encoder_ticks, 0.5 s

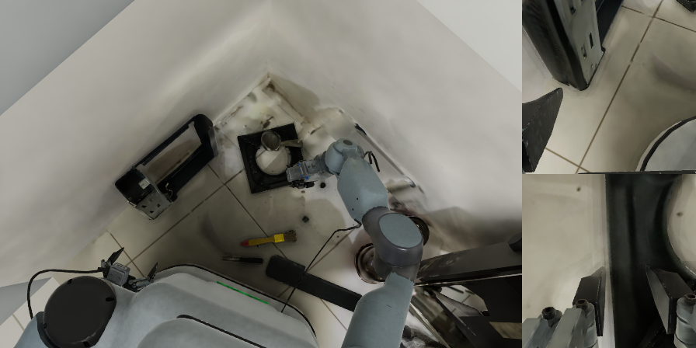R joints -9 81 -77 35 13 19 -51, 417 -14 20, -25 36 -90, 81 58 1, 33. L joints 163 -71 -39 -125 -19 -19 -4, 34 297 266, 70 0 -71, 0 -100 0, 101. Camera 202 10 1358, 15 6 -99, 37 -93 0
1941,2967,1174,2451,2192,2264,1473,33,3897,1238,1605,622,1832,1829,1999,101

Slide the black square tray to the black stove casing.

1927,2974,1199,2431,2168,2278,1464,0,3897,1238,1605,622,1832,1829,1999,101
